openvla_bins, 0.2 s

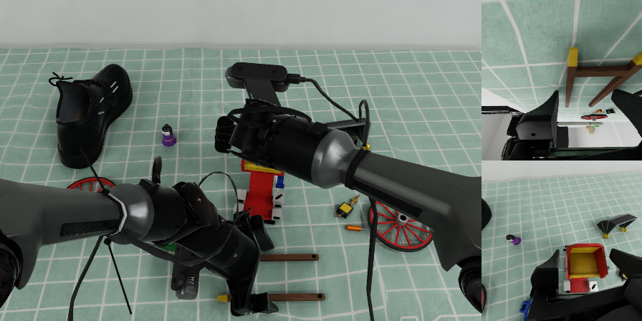R 43 -33 632, 9 -1 100, 99 13 -9, 100. L 39 177 581, 53 53 66, -1 -77 63, 91. Camera 577, 1 -63 -77

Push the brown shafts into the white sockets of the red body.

128 128 128 128 127 129 150 125 129 129 130 126 128 230
